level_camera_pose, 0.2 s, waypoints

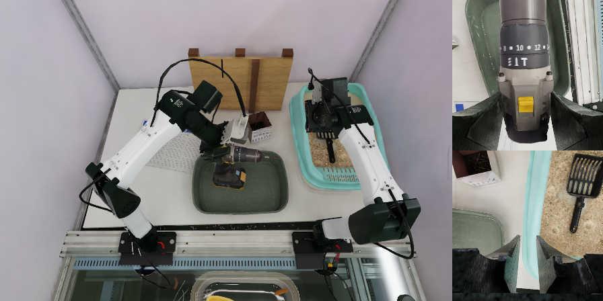R 263 697 509, -7 76 65, 99 0 11, 21. L -30 679 392, 61 79 -12, -18 -1 -98, 52. Camera 949, -3 86 51, 100 3 0
R566674377493576565599500511021 L493670348561579488482499402052

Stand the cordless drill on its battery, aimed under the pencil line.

R566674377493575565599500511022 L492667351558581500494504400010
